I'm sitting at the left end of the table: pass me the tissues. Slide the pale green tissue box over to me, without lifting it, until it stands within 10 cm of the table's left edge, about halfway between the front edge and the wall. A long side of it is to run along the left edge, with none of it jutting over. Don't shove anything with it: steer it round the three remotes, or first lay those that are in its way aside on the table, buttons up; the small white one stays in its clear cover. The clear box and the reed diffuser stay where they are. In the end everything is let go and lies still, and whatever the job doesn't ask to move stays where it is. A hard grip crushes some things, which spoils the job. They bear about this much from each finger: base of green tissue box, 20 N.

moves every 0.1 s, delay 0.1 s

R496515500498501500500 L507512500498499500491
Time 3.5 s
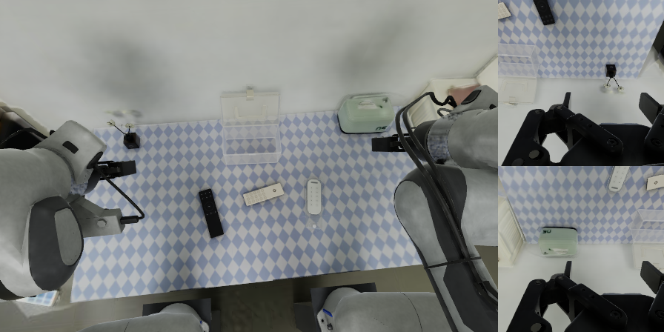C566 R574638327497588548400501493088e567594177 L418640314496588547400500491088e446595167

R492529501495502500500 L515524500495498499491
R490536501494502500500 L519530501494497499492
R488542504494503500500 L524534503493496499500
R487544506494503500500 L527536504493496498500
R485546506493503500500 L529538505493495498500
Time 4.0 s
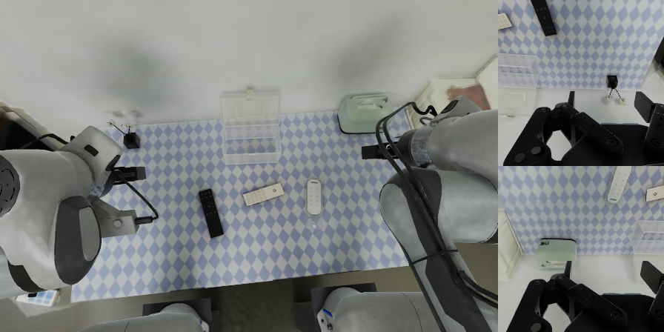C566 R572649326498591542400501494088e567592179 L422649313495591540401500489078e447593168

R488534506495503501500 L523528506496496498500
R487534507495503501500 L523528506496496498500
R486536507495503501500 L524530505495496498500
R483542506494503501500 L528535505494496498500
R485533506496502502500 L523528505495497498500
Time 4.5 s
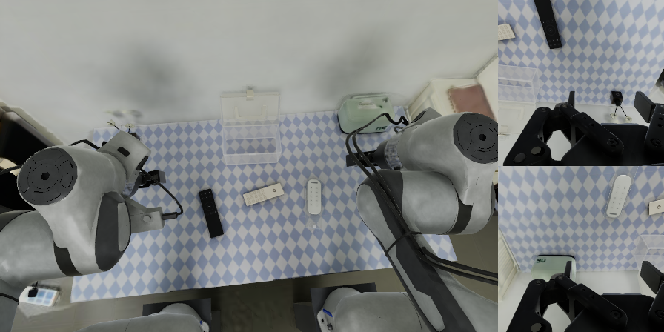C566 R568665326501594533400502498088e566585187 L430663313494595532401499484078e447588174

R485535506495503502500 L524530505495497498500
R485537506495503502500 L524532505495496497500
R483543506494503502500 L527537505494496497500
R486534506495503502500 L523529505496497498500
R485537506495503502500 L523531505496497498500
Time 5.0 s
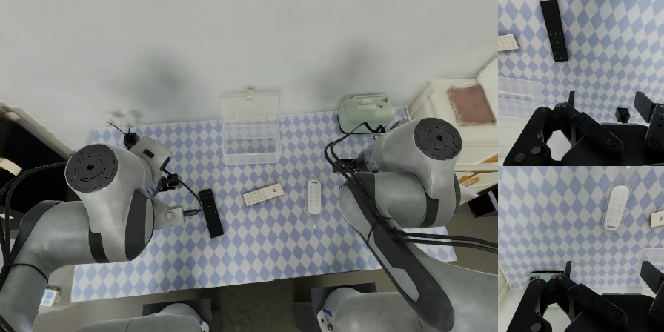C566 R564679327501597525400502500088e566578198 L437675313494597524402499481078e446582182

R484539506495503502500 L524533505496496498500
R482544506494504502500 L527538504495496497500
R485535505495503502500 L522530504496497498500
R485537506494503502500 L523531504496497497500
R484539507494503502500 L523533505496497497500
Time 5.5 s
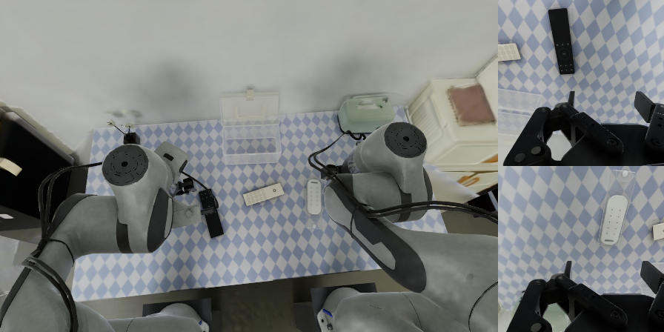C566 R561692326502598518400501502088e565572212 L443686313495598518403499478078e446575193

R482543508493504502500 L526538505496496497500
R485534508495503502500 L522531504496497498500
R484536509494504502500 L523533503496497498500
R484539510494504502500 L523535504496497497500
R482544510493504502500 L526538505495496497500
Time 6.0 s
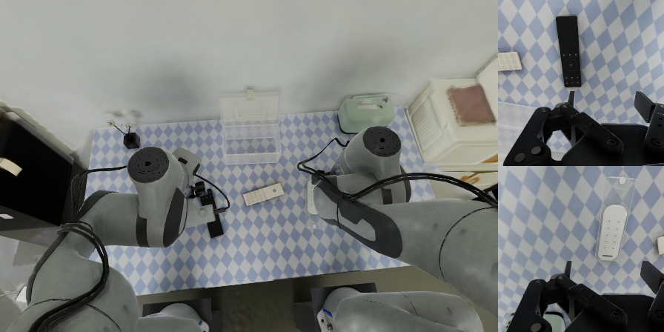C566 R557706326502599510400501504088e564568230 L448698313496599512403499475078e445571207

R485536510495503502500 L522530505496497497500
R485537510494503502500 L523533506496497497500
R486537510495504502500 L524534508496497497500
R486536509495504501500 L525535508495496497500
R488531509496503501500 L524530508496497498500
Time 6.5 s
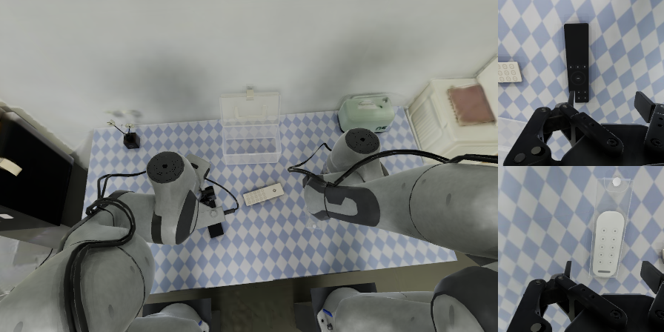C566 R553718327501600503400500507088e563568246 L453710313497600507404499472078e446568221

R491521509497502501500 L522527508496497498500
R495511509 L519522509497497498500
R497504509 L516519508498498498500
R498500507 L513515508
R498499506 L511513508499498499500
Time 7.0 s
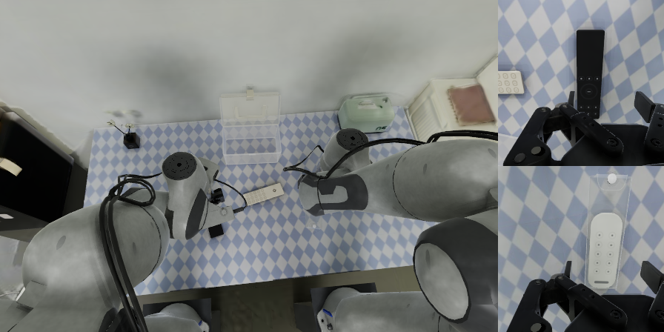C566 R551725327500600499400500508088e562570257 L458720313499600502405500470078e446568236

R499499505 L511510507
R499500505 L510509508
R499500503 L509508508500499500500
L509508507
L507506507
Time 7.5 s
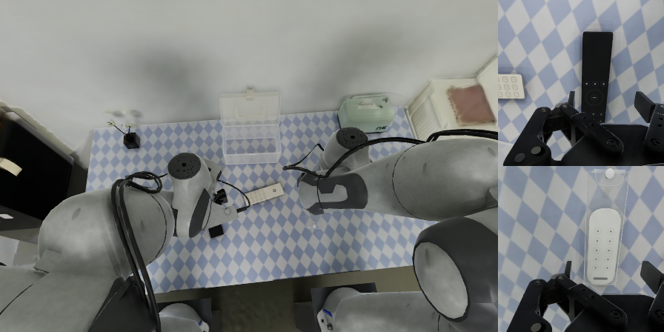C566 R550724329500600500400500509088e562570257 L460724313500600500405500469078e446569242

L506504507
L505501507
L504499507
L504499507
L504498507
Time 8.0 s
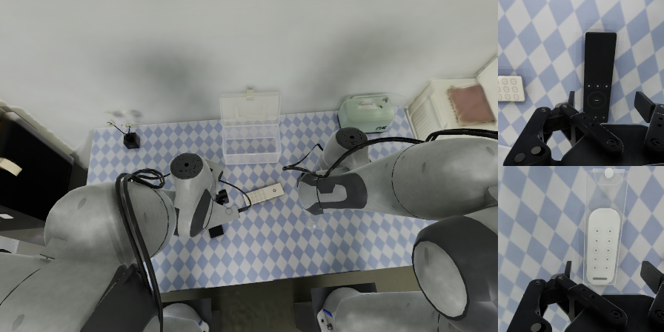C566 R550724329499600500400499509088e562570257 L461725313500600499405500468078e446569245

L503499506
L501500504
hold
hold
hold
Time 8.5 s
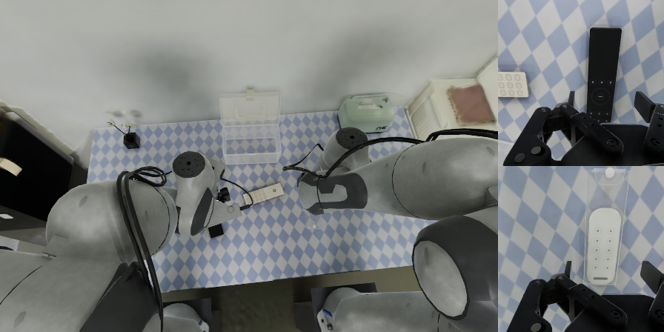C566 R551724329500600500400500509088e562570258 L462724315500600500405500468078e446570246

hold
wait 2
R499509499 L500509499
R499516499500501499500 L500516498499501500500
R499522498 L500522497
R499522497 L500523497
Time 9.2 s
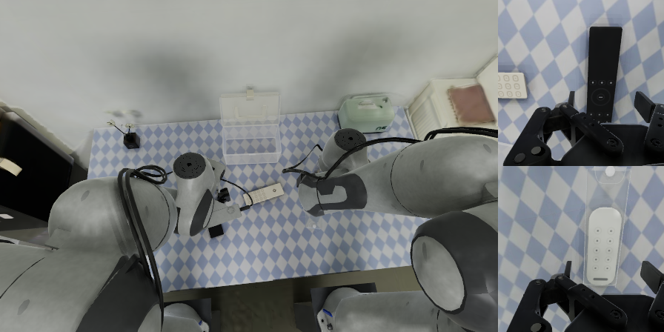C566 R550727329501600500400500509088e562571260 L462727315499600501405500469078e446570249

R499520498 L500521498
R501516499 L499517500
R502513501500501500500 L498514501
R502511501 L498512501
R502510501 L498511501
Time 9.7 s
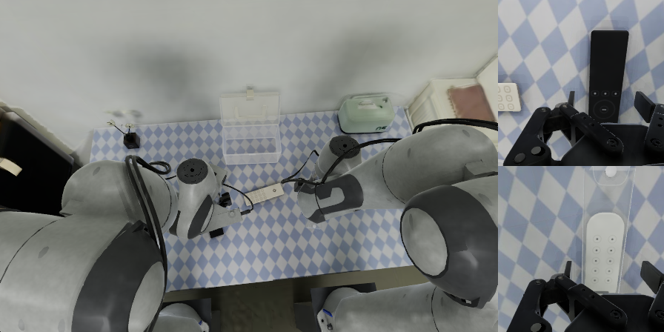C566 R549732328500600500400500510088e563573266 L462733314500600500405500469078e445573256

R502511501 L498511501
R502509501 L499509501
R501506501 L500506501
R501504501 L500504501
R500502501
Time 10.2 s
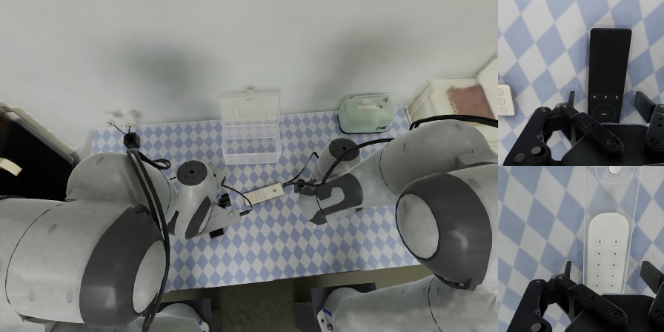C566 R550735328500600500401500510088e563574270 L462736314500600499405500469078e444574260

hold
hold
hold
hold
R500500500500500500460 L500500499500500499460
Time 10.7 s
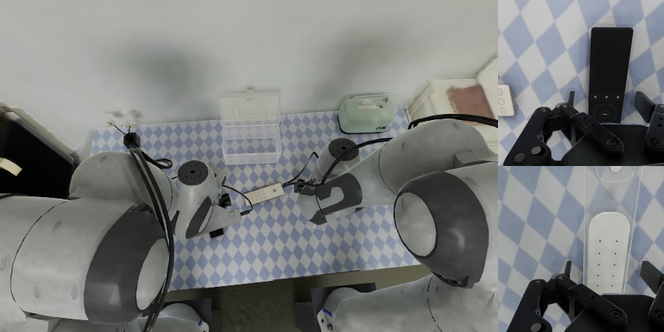C566 R550736328500600500401500510088e562575270 L462736314500600499405500469078e445575261

R500500500500500500460 L500500499500500499460
R501500500500500500460 L500500499500500499460
R500500500500500500460 L499500499500500499460
R500500500500500500460 L499500499500500499460
R500500500500500500460 L500500499500501500460
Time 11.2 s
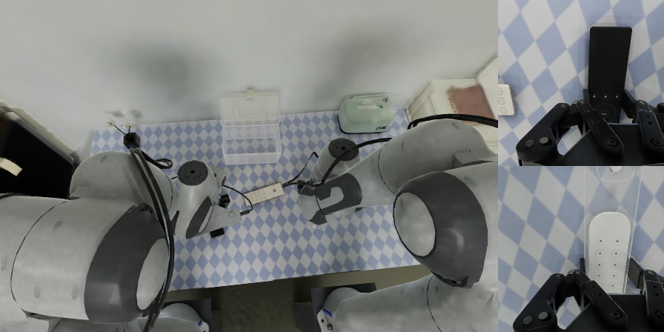C566 R550736328501600500401501510057e562575270 L462736314500600500405500469045e445575261

R500500500500500500460 L500497498500501500460
R500500500500500500460 L500497498500501500460
L500497498
L500497498
L500497498
L500497498
L500497498
L499497498
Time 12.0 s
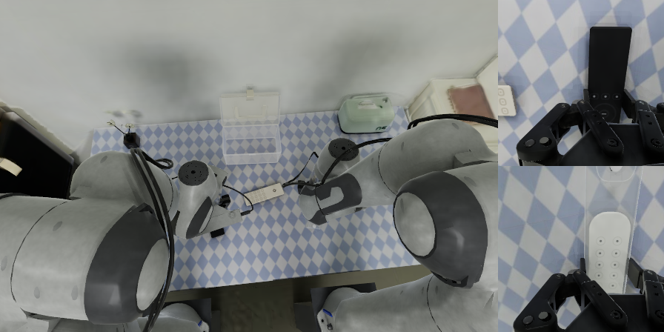C566 R550736328501600500401501510056e562575270 L463736314500600500405500470045e445575261

L497497498
L497497498
L497497498
L499498498
hold
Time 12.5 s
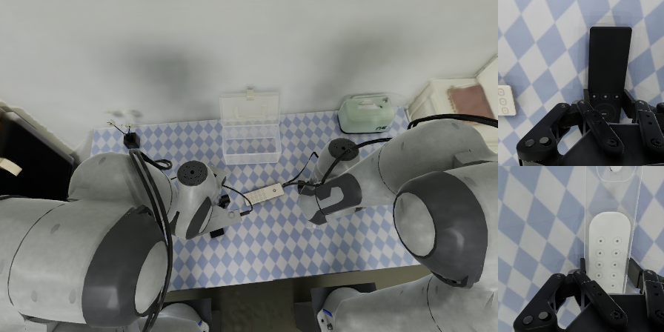C566 R550736328501600500401501510056e562575270 L462736314500600500405500470045e445574260

hold
hold
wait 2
R504485499 L499482504
R507469498500501500490 L497464507499499500490
R521465494500505500490 L490462521500492500490
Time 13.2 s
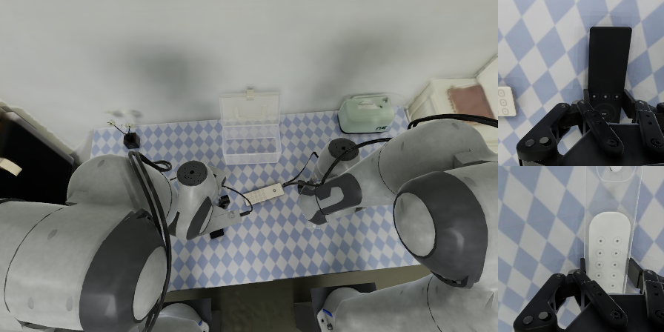C566 R550735328501600500401501511056e563574269 L462734313500600499405500469045e445573258

R534463490500508500490 L483467535501485500490
R532471487500507500490 L484480532501487500490
R538479482500508500490 L483492536500484500490
R541486479499509501490 L483500539500482500490
R539490479499508501490 L484504539499483500490
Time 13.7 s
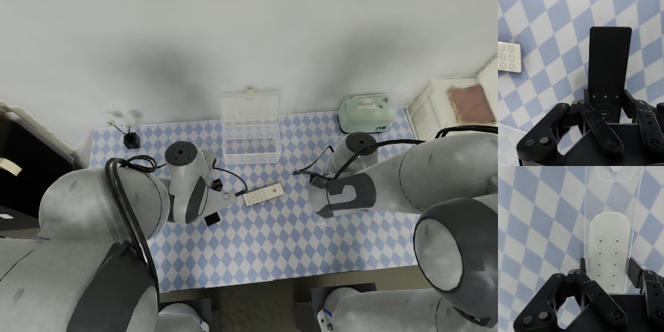C566 R560727328501600501402501520056e565571260 L457724322500600500410500456045e444571250

R542491479499509501490 L481508544499482500490
R543491480499510501490 L478510547498481500490
R539492482499509501490 L479511544498483500490
R541492482500509501490 L478512546498482501490
R542492481500510501490 L477512548498481501490
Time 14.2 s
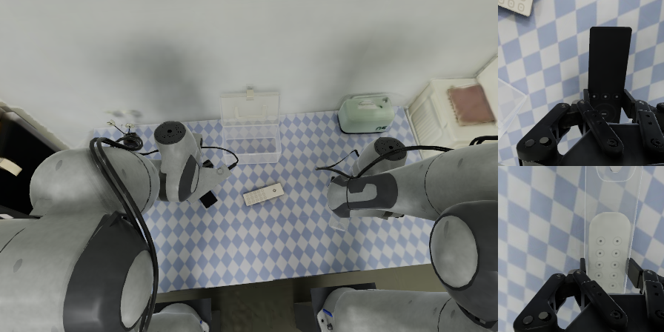C566 R576727324501600500406501535056e568570257 L450722336502600501423502436045e441573257

R538492482500509501490 L479512544499483501490
R540492482500509501490 L477512547499482501490
R542492482500509501490 L475513548499481501490
R538493483500508501490 L476513544498482502490
R537495483500508501490 L475513547498482502490
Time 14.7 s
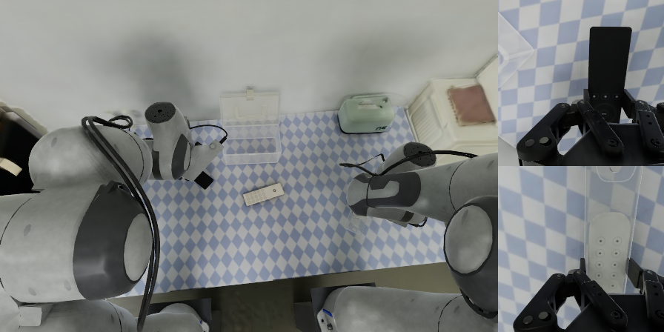C566 R590727320501600500411501547056e571570255 L445722348502600501438502422045e439576264

R536498484500508501490 L474514549498481502490
R531499486500507501490 L476514545498483502490
R527504488500505501490 L478520541498484502490
R523508491500504501490 L481524536499485502490
R519511494500503501490 L483526532499487502490
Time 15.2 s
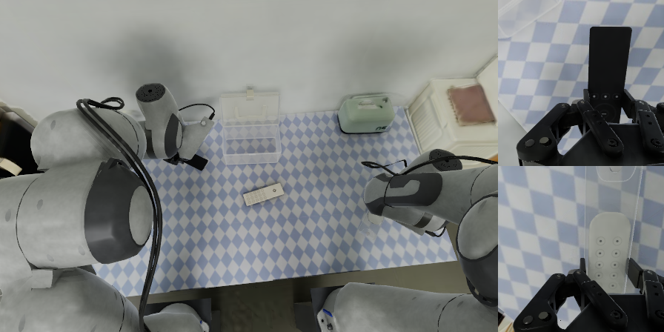C566 R603727315501600500417501556056e575570255 L437722362503600501457502410045e437581272

R514513496 L487529524499491502490
R509514498 L490530518498494502490
R506513499 L492529513499496502490
R505511499 L493527511499497502490
R504509500 L493524511500498502490
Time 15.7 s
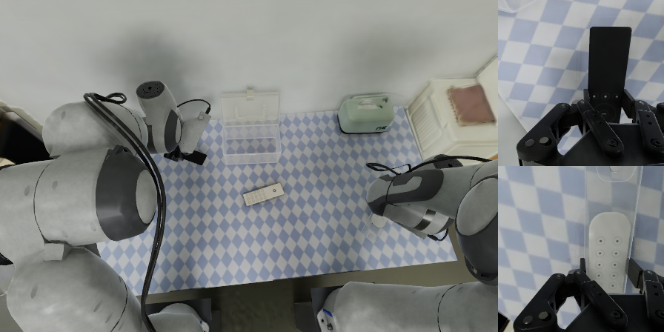C566 R606731314501600500419501558056e577571260 L436727366503600500462501407045e436585278

R503508500 L492523511500498502490
R502508500 L492523511501498502490
R501508500 L492523510501498503490
R501506500 L492521510501498503490
R501504500 L492519510501498503490
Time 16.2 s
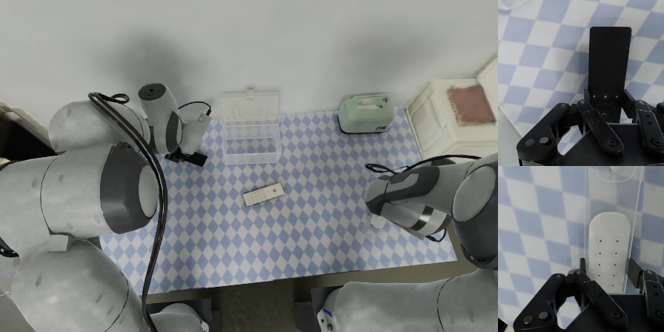C566 R606734314501600500419501558056e578573264 L436731366503600498463499407045e436587280

R501502500 L492516511502498503490
R501500500501499501522 L492515511502498502522
R501499500501499501522 L492514510502498502522
R501499500501499501522 L492514510502498502522
R501499500500500500515 L493514508501499502515
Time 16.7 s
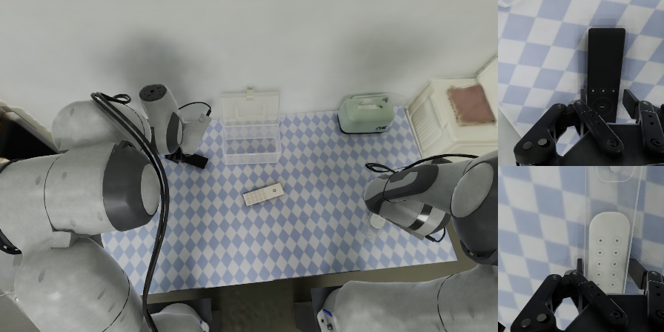C566 R607735314500600500418500558073e578573265 L435732367502600499464500407061e436588282

R500499500500500500505 L496511505500500502506
L498507503
L499502502
hold
L499497499
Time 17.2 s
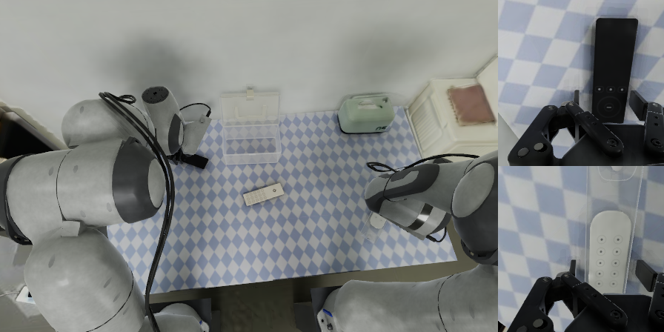C566 R607735314500600500418500558078e578573265 L434736369501600500464500407067e436591285

L499497498
L499498497
L500498497
L500498497
L500498497
L500498497
L500498497
L500498497
L500498497
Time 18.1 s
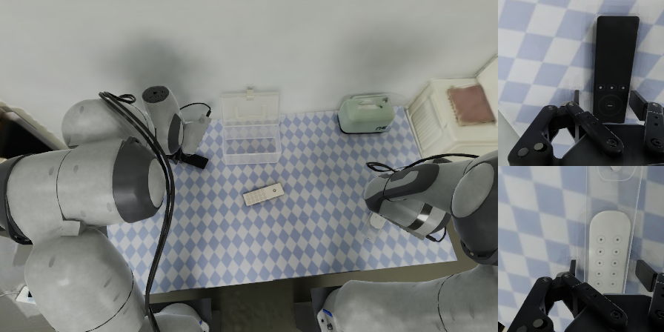C566 R607735314500600500418500558078e578573265 L434736370500600500464500407067e436591285

L500498497
L500498497
L500499497
L500499497
L500500498
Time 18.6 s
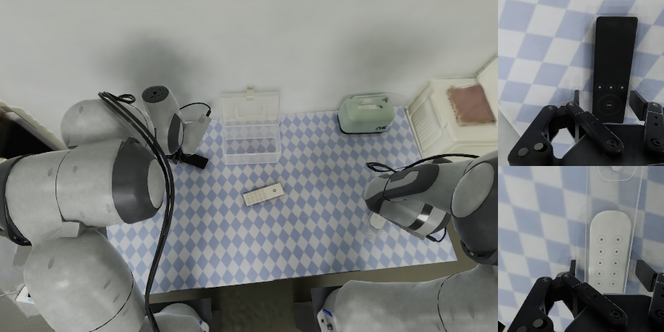C566 R607735314500600500418500558078e578573265 L434735369500600500464500407067e437590284

hold
hold
hold
hold
R501486502500501501510 L502483497500501500511
R502472505500502501510 L504467494500502500511
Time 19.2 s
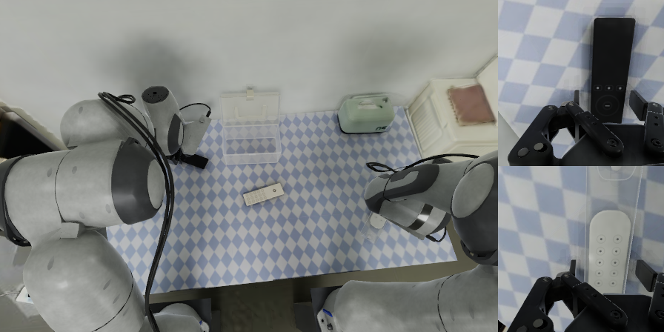C566 R607735314500600500419500558080e578573263 L434735369500600499464499407069e437589283

R505466513500507502508 L509465488500510500509
R508464520500511503500 L515469482501518500500
R510471527499515505500 L520480475501524499500
R512478531498518506500 L522488470500527499500
R513485535498520507500 L522493469500528499500
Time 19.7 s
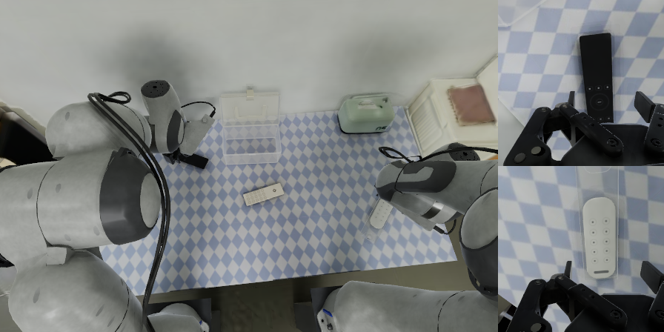C566 R610723320497600499427498568088e576570255 L439725363500600499447499415078e438583275

R513489538498521507500 L520493471501528499500
R514493539497521507500 L520493473502528499500
R514496540497521507500 L520492474502528499500
R515498541497521508500 L520492475503528499500
R515499542497522508500 L521492476503528499500
